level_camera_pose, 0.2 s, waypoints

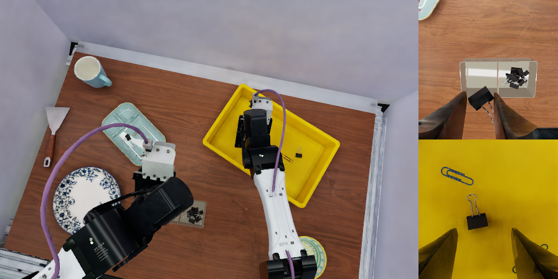R 128 833 188, 7 83 55, 99 -1 -12, 46. L -112 630 14, 7 85 52, 99 2 -15, 23. Camera 882, 0 98 21, 100 0 0
R532708297507583555599499488046 L472657254507585552599502485023

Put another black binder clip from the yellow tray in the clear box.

R532712299507582556599498489047 L485657244514581557599494485000
